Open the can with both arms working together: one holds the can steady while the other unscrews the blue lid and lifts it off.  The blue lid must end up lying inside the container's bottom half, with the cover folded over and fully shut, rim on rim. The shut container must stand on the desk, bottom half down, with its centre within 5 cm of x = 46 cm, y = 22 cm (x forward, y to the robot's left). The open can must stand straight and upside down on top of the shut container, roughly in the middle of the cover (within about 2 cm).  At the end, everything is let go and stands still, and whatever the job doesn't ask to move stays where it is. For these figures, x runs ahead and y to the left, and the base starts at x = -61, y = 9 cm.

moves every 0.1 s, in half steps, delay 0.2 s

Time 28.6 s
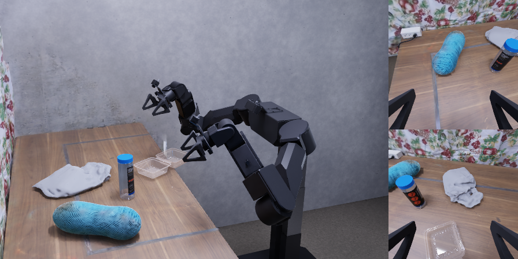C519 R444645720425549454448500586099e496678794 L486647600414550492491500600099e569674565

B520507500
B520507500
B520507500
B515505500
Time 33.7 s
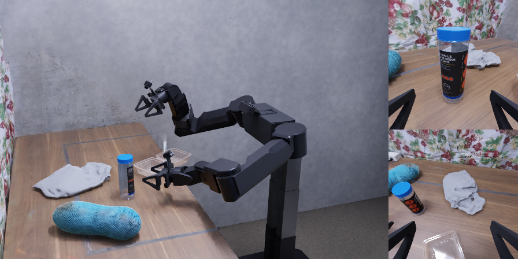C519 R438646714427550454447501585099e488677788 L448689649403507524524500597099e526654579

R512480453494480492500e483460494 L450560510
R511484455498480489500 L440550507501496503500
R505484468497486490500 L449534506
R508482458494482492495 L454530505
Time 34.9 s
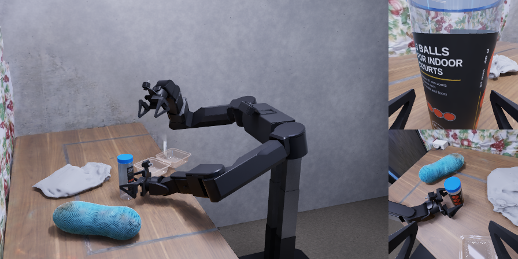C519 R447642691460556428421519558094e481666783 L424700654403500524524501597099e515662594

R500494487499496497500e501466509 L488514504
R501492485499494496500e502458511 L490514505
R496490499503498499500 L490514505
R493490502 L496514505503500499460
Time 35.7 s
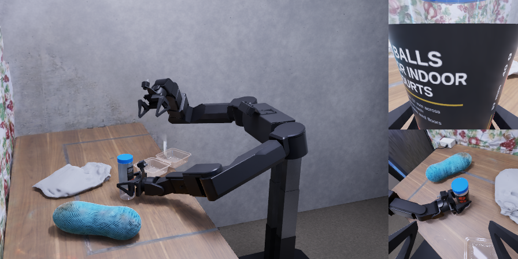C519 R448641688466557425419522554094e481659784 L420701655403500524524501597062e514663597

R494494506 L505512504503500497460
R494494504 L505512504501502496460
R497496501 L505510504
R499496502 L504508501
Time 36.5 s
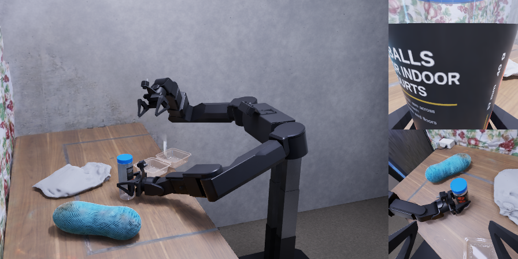C519 R448640688465557425419522554094e482658785 L420701656403499524524500597060e514663597

L503508499
L503508499
L501506498
L501506498
L501506498
L502506501
L502506501
L503506499
L502506501
L502504501
L502504501
L500504500
L500504500
R500502487500496500500 L503476497496500501490
R502502475499492497500 L504446495493500502490
R504504472498492495500 L504424495492502504490
R507504462498490495500e489482483 L504414476481500512490
R507508456498490493500e489480482 L500402462470500519490
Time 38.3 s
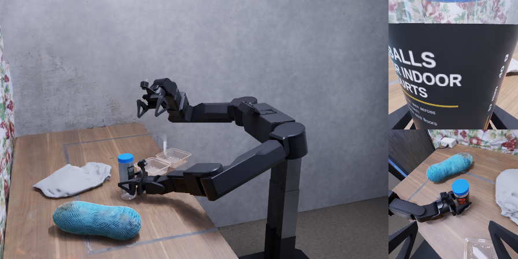C519 R448640687468557424418523552094e481657784 L422701657403504525525501597060e514661596

R498510463501494496500 L502410458466502520490
R499514460499492496500 L504420459464502519490
R501520460499494497500 L507432462464502519490
R500522464499496497500 L507432462466502520490
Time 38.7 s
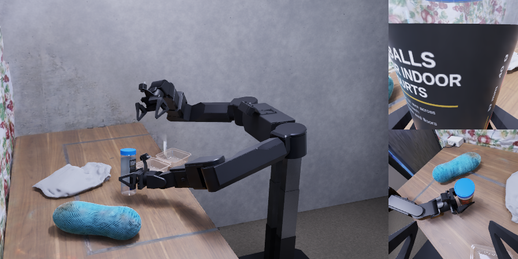C519 R448641680474557422416526547094e479655781 L424693651403504525525523594060e515651594

R498524470e491498482 L505434461466500518490
R495528471e491498482 L506430460464500519490
R496526475 L506430464464502519490e523454476
R497516473 L507432462466502518490e528464469
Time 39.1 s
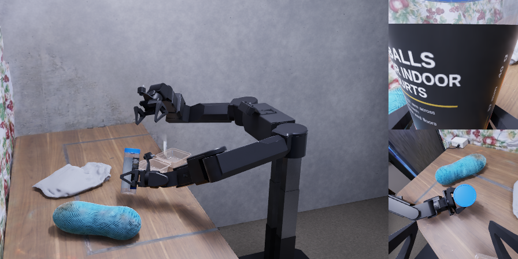C519 R448643674475555420415527545094e477656777 L426690645403504525524544586060e516643592

R498518474 L505440455476500515490
R499518478 L504438470475502517490
R498516480 L501432479478502516490
R499516485 L500440487487502512490e522488474
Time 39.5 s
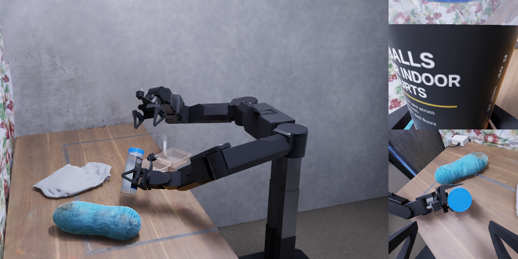C519 R447646670476556421415527545094e476656775 L428687638404504526522565573060e519639589

R500516487 L499444485489500513490e526502467
R500516487 L498450476496498511490
R499518485 L501456484490502511490
R499520485 L499450485487500512490
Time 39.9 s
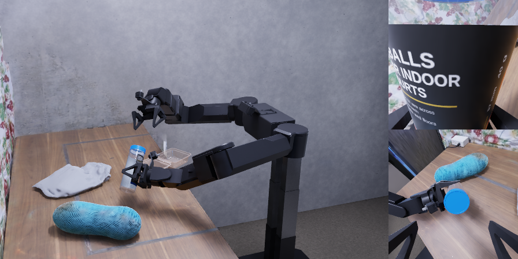C519 R446647669476556421415527545094e476656774 L429683635404503526520575563060e522637586

R499520485 L500444483487500514490e524492474
R500520487 L498438487491502514490e528502467
R503518491 L494448481505496510490
R503516492 L495464490502498507490
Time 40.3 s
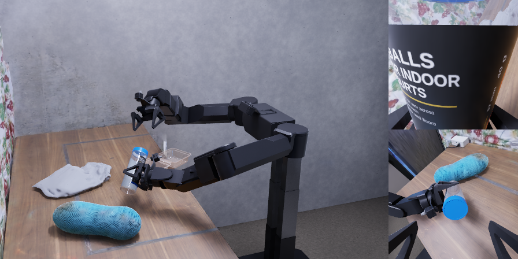C519 R445647667476556421415527545094e475656772 L430682634404504528519582554060e524637584

R502516494 L494460500499502508490
R502516494 L494456498501502511490
R503516492 L494454498501500511490
R505510493 L494462498499500508490
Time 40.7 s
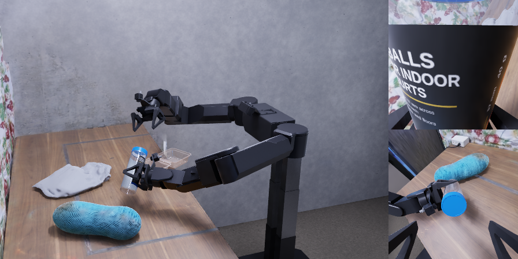C519 R445648667476556421415527545094e475656772 L431682632404504527519581555060e526639581

R503504497 L494470498
L497480497
L499492497
hold
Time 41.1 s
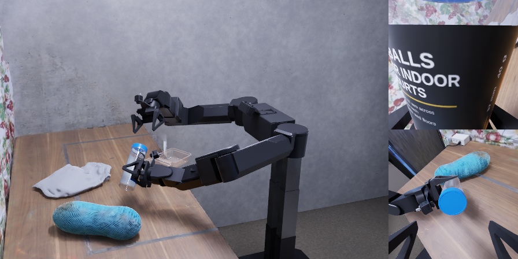C519 R446649666477556421415527545094e475657771 L430678633404501527516582555060e526637581

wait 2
R497518478500500500492
R492538457500500500492
R499550449
R492550451
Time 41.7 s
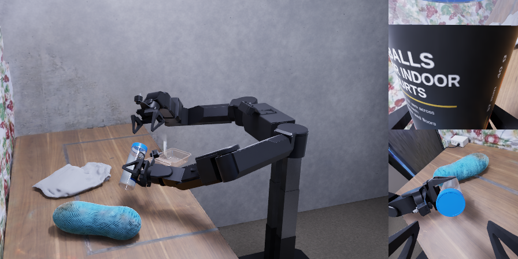C519 R445650665475556421415526545090e475658771 L430677632404500527516582555060e526637581

R483546450
R489532464
R492528474
R486520474
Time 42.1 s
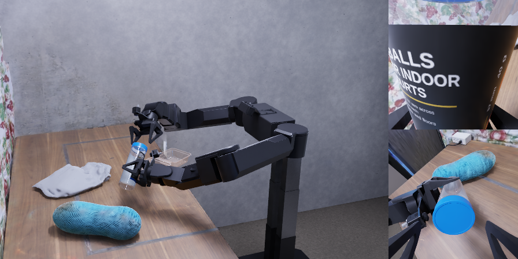C519 R444660654476556421415527544086e472662762 L430677633404500527516582555060e526637581

R488516481501500498460
R496512488503500497460
R494504500501502498460
R498500499500500500460
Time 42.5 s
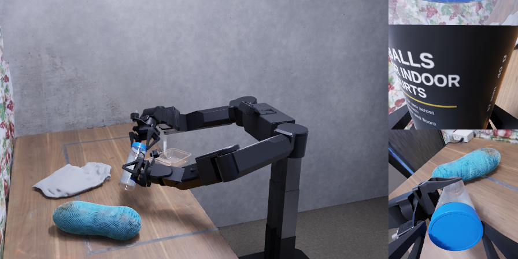C519 R443663650477556421414527544068e471663759 L430677632404500527516582555060e526637581

R498502499501500498460
R498502499501500498460
R496500499511474536490
R496500499522448571490
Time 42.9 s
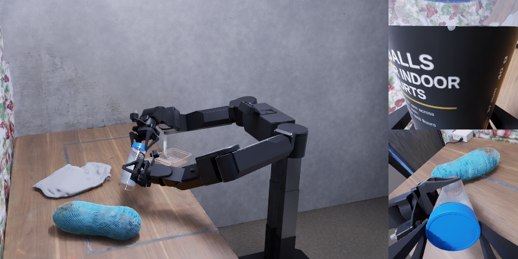C519 R443663650477556421415527544064e471663759 L430677632404500527516582555060e526637581

R498504506527444581490e500462513 L502500507
R496500505525442581490e498462506 L502498507
R497498503524442578490 L502498505
R495500502526444579490
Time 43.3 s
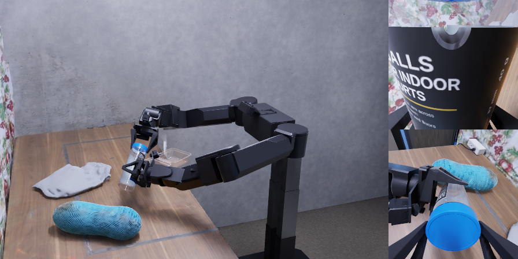C519 R443664649477556420404474510064e471657760 L430678632404500527516582555060e526637581

R497500503526444579490
R499498502526442579490
R501496504519460555490
R502496507512478534490
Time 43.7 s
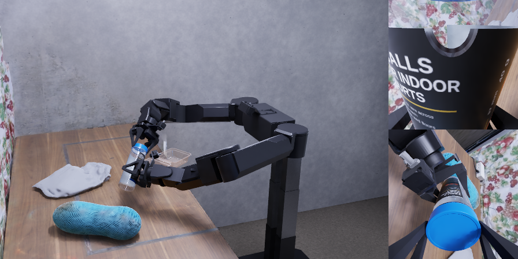C519 R442664649477555420437429469064e471650760 L430678631404501527516582555060e526637581

R506496508510478531490 L501500504
R507498511512478532490 L502502505
R507498511512478532490e503484510 L502500505
R507498511510478531490e504484512 L502500505
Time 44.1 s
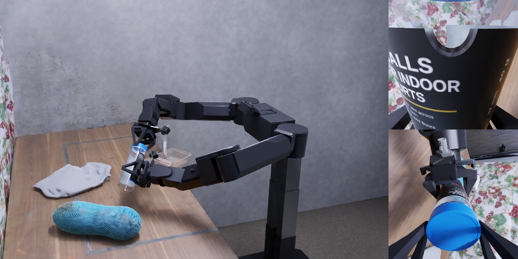C519 R442663649478556420476417449064e471645759 L429677631403500526515582555060e526637581

R507494511508480530490 L502500505
R508498513510480531490 L501500504
R509492518512478532490 L501502504
R509490522512478532490
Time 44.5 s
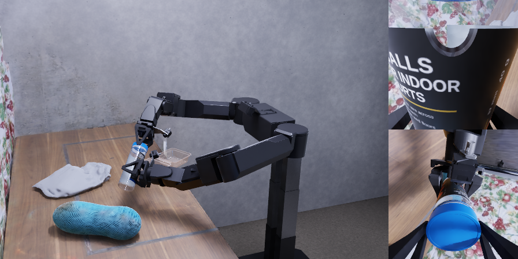C519 R443662650479556420504419442064e472641761 L430677631404500526515582555060e526637581

R510482531510480531490
R510476537510480533490 L498504495
R515468548506488519490 L498504495
R525458551500494506490 L497504497
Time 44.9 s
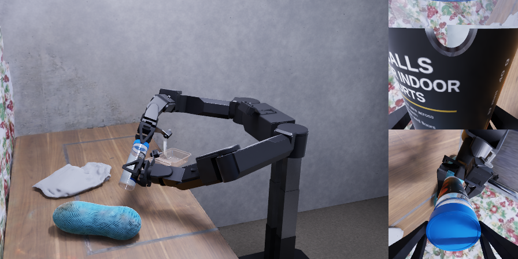C519 R443661653478557421531427439064e474636764 L430677632404500527516582555060e527637581

R519464532 L499504497
R512478513 L500504500
R513484498
R514484496
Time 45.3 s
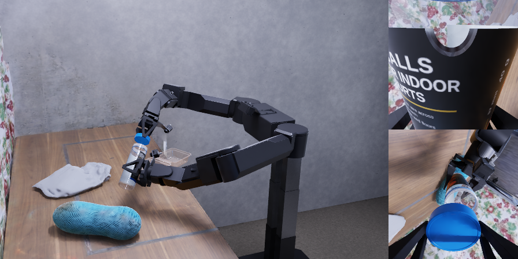C519 R444657662477558422536430438064e477633772 L430677632404500527516582555060e526637581

R513484498
R514484496
R509486499
R504488499
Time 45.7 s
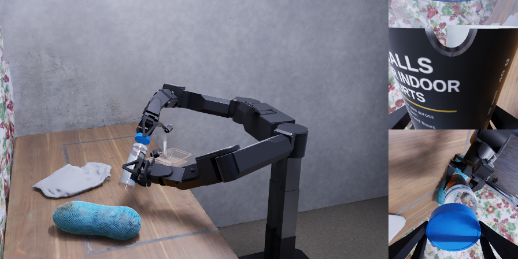C519 R445657662477558422536430438064e477633772 L430677632404500527516582555060e526637581

R502494501
R503496499
hold
hold
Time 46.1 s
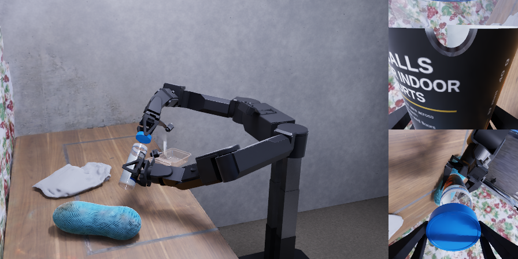C519 R446656661478557421537430439064e477632772 L430677632404500527516582555060e526637581

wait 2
R502502513502512488490 L508494488486500504490
R502504524502522475490 L515486480471502509490
R502498526500522475490 L519478469466502512490
R498498529501524473490 L524478468466500512490e536490468
R491502533502528471490 L525484458467498510490e544502458
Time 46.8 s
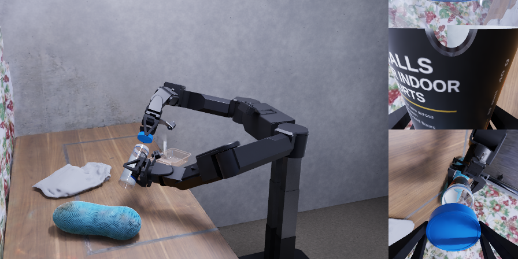C519 R448656664478561424522427435064e477632773 L431675632404499529512590543060e527634581

R484504535501528473490 L523486451476498509490
R479504535501530473490 L525490464469500510490
R481512536500530468490 L524482466466500512490
R479516535500530468490 L524478466469502510490e546494465
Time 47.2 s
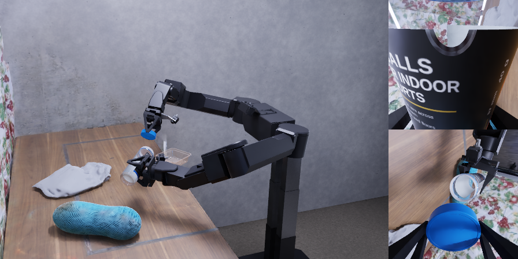C519 R450655668478566428501426432064e478633774 L435672627405499531505597522060e532631577

R478518539502534469490 L524482460467500510490e551506456
R478518539504534470490 L525480453475496512490
R476520538505534472490 L525490464471498509490
R476520538505534474490 L527486471469502510490
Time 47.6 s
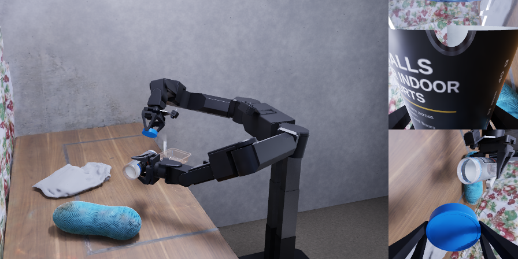C519 R451656675481572433469431435064e478633776 L439667622406498534495600491060e539627572

R478514539505534474490 L525478464468500512490e550504466
R479518542507536475490 L525484458468498512490e554516461
R480520540508536475490 L527482459476498515490
R484522539508534475490 L526494467471500511490
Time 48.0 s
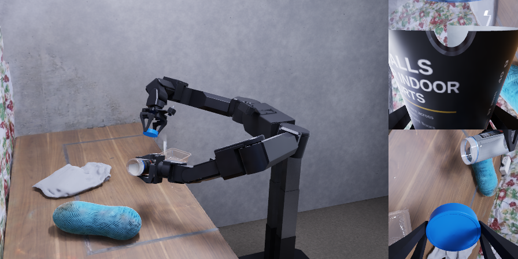C519 R451658680482577438443441443064e481629778 L443664617407500536486593465060e545625569

R483522537508534477490 L525490471469500510490
R485524537508536477490 L525480464470498513490e551514469
R490522537507534479490 L526486462470500513490e555526464
R496524535507532479490 L528488463476500513490
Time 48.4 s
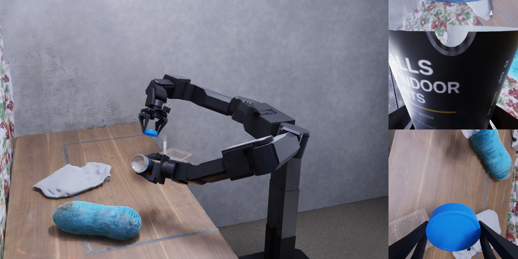C519 R450660685483581444424453455064e484625781 L447662613407499538478582448060e550624566

R500524532507532479490 L526500467471500511490
R500526530509532480490 L528496469470500513490e543518479
R503526528507532479490 L528488463469498515490e549522475
R503526528507532479490 L528488463476500515490
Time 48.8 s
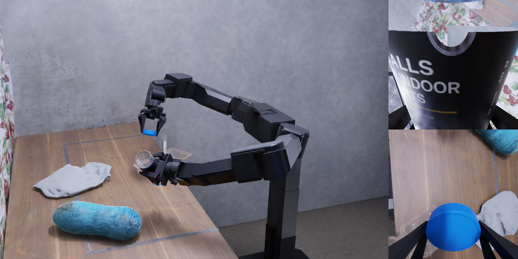C519 R449662691483586452407470478064e486622784 L451660607408500540468561427060e559626562

R502526530508532482490 L526502469473500512490
R503526528508532482490 L524498466470500513490
R505526527508532482490 L526492462470500513490e544514483
R504528527508532484490 L524484460469498515490e548518483
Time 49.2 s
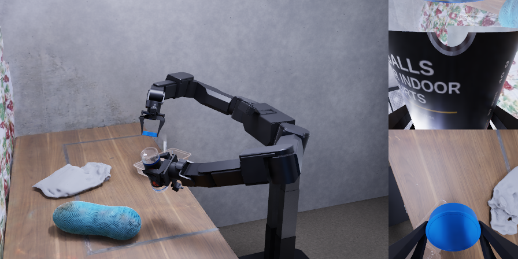C519 R449665695485590459401484501064e488622786 L455658603409499542461538416060e566628559

R504528525508532484490 L524486460473496516490
R506528525508534484490 L526500462473498512490
R505526523510534484490 L526496462470500513490
R506528525510532484490 L517492470484498509490
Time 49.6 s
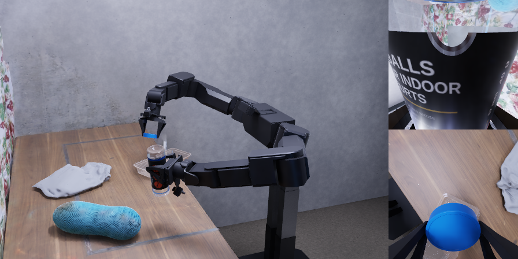C519 R449669699486593466403495526064e489622787 L459656598410500544456512411060e572629557

R505528523509534486490 L507492475499494504490
R505530521509534486490e503484492 L502500482e513516494
R506530519509532486490e501480490 L503500484e513516494
R502528520510534489490 L504502482
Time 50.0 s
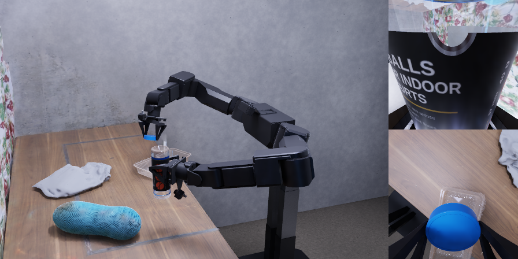C519 R450673703489596473414504550064e489621787 L462655597411500545455500411060e575629556

R506530513510534489490 L505510480
R507532509510532489490 L503508486
R506532508510532489490 L501508492
R505532510510532491490 L501502496
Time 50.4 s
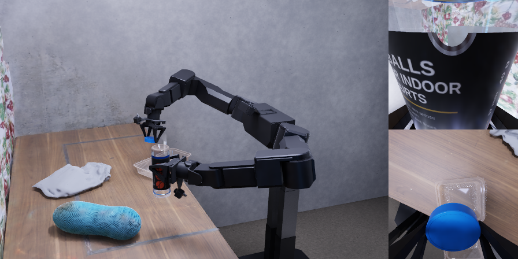C519 R450677707490598481431508572064e489619785 L462654595410499544456500410060e576630556

R505534510511532491490
R507538509512534489490e484496471
R506538506512532489490
R504530506509516493490
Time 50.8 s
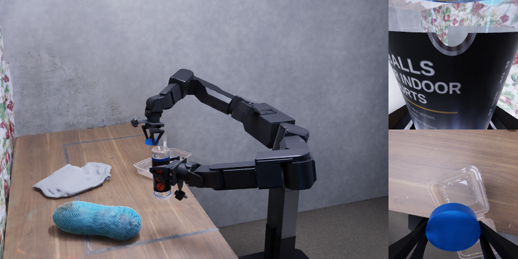C519 R450680709492599488454507588064e487618782 L462655594410500544456500410060e576630555

R504530506506516494490
R502534511509524493490
R504534506509520493490
R501530503507520492490e480530485
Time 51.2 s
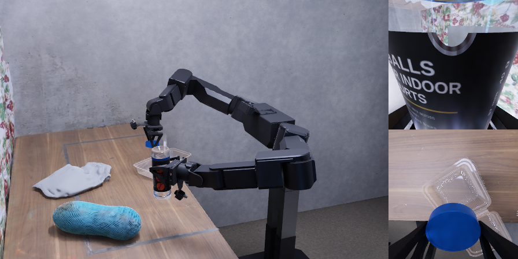C519 R450684711494600493470505595064e485617778 L462655595410500544456500410060e576630555

R500530506507522492490e479536488
R499530502504522493490
R496520501504516495490
R494512498501508496490
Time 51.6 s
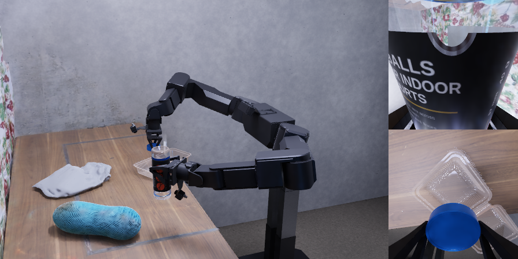C519 R451688712497600499485501599064e483621776 L462655595410499544456500410060e576630555

R493512502
R495512502
R495512502
R495512502
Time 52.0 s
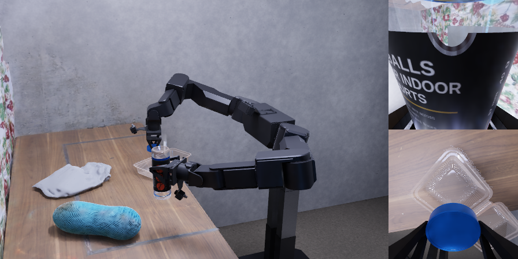C519 R451688712498600500489500599064e482622775 L462655594410499544456500410060e576630555

R495512502
R496508501
R498504499
hold
hold
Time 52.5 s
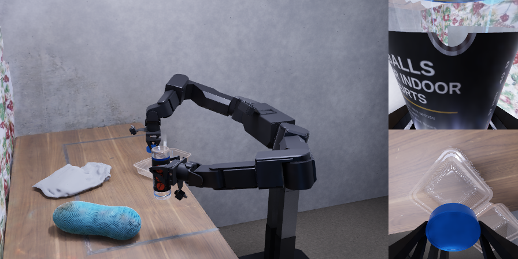C519 R451690712499600500490500600064e481622775 L462655594410499544456500410060e576630555

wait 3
R496530499
R493558496
R499568497
R501562496501502498490e484558499
R498550495e487556502
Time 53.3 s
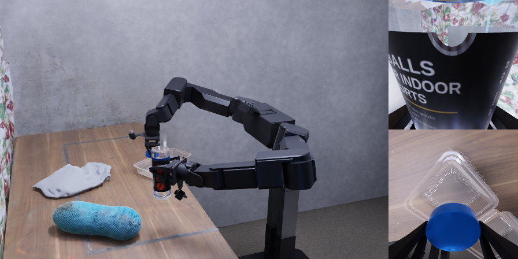C519 R450697712499600500491499600064e479627774 L462655594410499544456500410060e576630555

R503548497
R498536499
R494526500
R496524499
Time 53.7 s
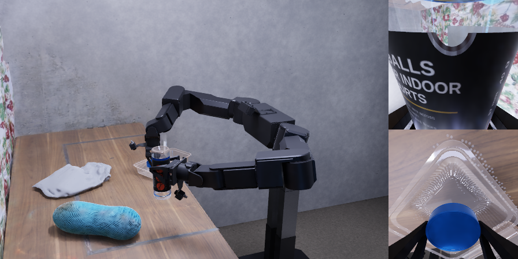C519 R450708711500600501492499600064e477637773 L462655594410499544456500410060e576630555

R498522499
R496514499
R496512499
R496512499
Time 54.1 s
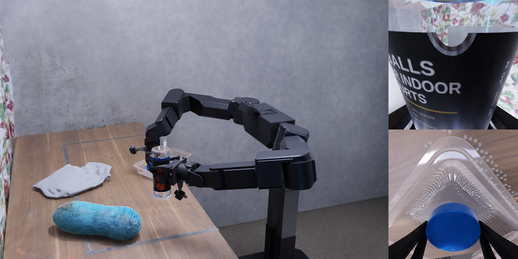C519 R450713711500600501492499600064e476641773 L462655594410499544456500410060e576630555

R496512499
R496512499
R496508499
R496502499499500502537
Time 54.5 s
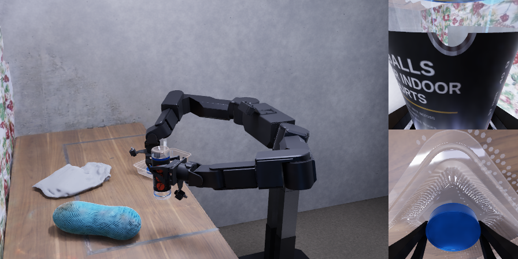C519 R450716711500600500492500600064e476643773 L462655594410499544456500410060e576630555

R496498499499500502537
R496496499499498502531
R497498501499498502511
R496498501
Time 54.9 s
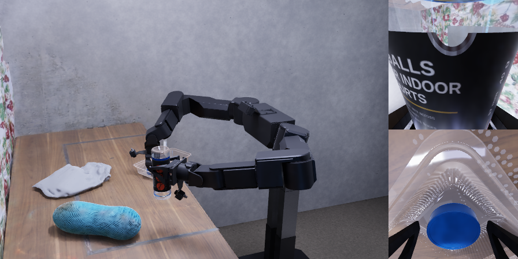C519 R450717711500600500492500600094e476644773 L462655594410499544456500410060e576630555

hold
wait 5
R502498482
R505498460
R510500440500480500500
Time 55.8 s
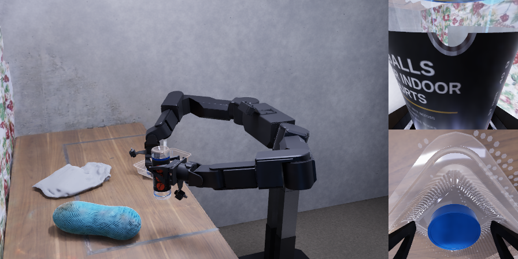C519 R450717711499600500491500600099e476644773 L462655594410499544456500410060e576630555

R514504435499464497500
R509504450503462499500
R501496454504464501500
R502498452503464503500
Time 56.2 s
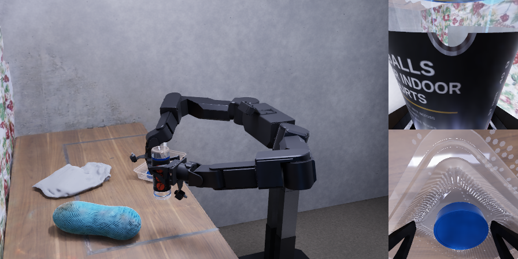C519 R452717701500600499478501598099e473644766 L462655595410499544456500410060e576630555

R502498450501462503500e491492459
R504498453502464501500
R504500453502466501500
R502500450504464501500
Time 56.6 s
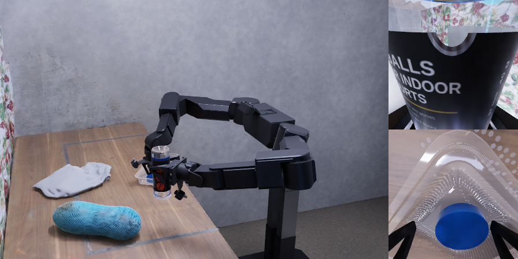C519 R453717689500600498448501586099e471641757 L462655594410499544456500410060e576630555

R502496450504462501500
R500496449503464503500
R500496451501466503500
R500496451501464503500
